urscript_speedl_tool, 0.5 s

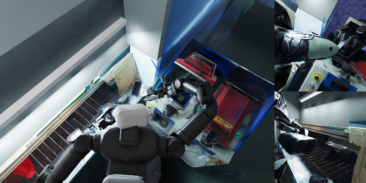R 33 1049 489, -96 20 -20, 18 98 12, 92. L -161 1117 415, 71 11 70, 27 87 -42, 83. Camera 1351, 0 89 46, 100 0 0

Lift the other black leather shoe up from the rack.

speedl(in_tool([0.000, 0.000, 0.000, 0.00, 0.00, 0.00]), a=5) # right
rq_move(0) # right
speedl(in_tool([0.086, -0.072, 0.145, 0.26, 0.59, 0.82]), a=5) # left
rq_move(141) # left
